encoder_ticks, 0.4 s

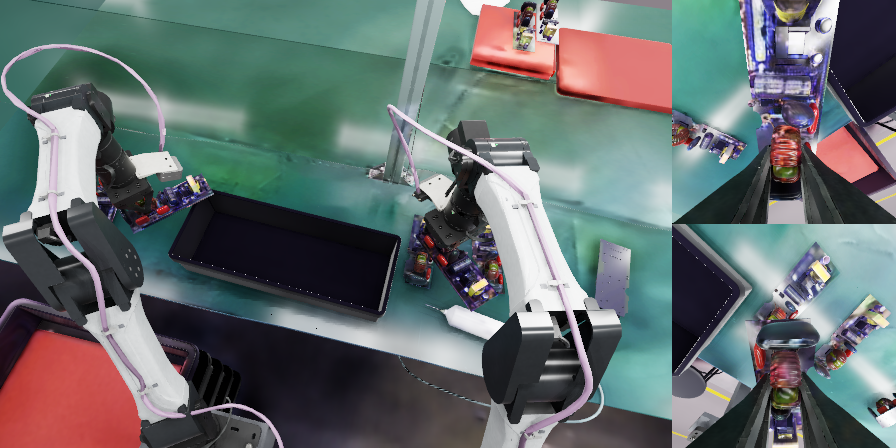R joints 15 123 117 -83 0 -27, 405 -122 157, 2 1 -100, 67 -74 1, 22. L joints 33 128 122 -86 -1 76, 355 463 146, -3 -1 -100, -68 -73 3, 23. Camera 53 4 814, 45 11 -89, 23 -97 0
2220,3449,3378,1109,2046,1740,22,2425,3510,3441,1068,2042,2915,23

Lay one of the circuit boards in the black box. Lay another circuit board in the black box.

2408,3448,3393,1124,2051,1676,0,2325,3417,3346,1105,2044,3104,0
